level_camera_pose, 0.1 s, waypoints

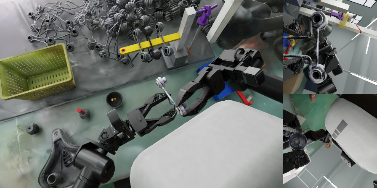R 123 569 123, -74 -1 -67, -48 -70 53, 41. L 109 633 164, 85 -11 52, 47 -31 -83, 49. Camera 894, 0 96 29, 100 0 0
R531642281426499433452430553041 L527658291585489552547469417049

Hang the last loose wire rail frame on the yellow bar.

R531642281426499433452431554058 L527658291586490551546469417007
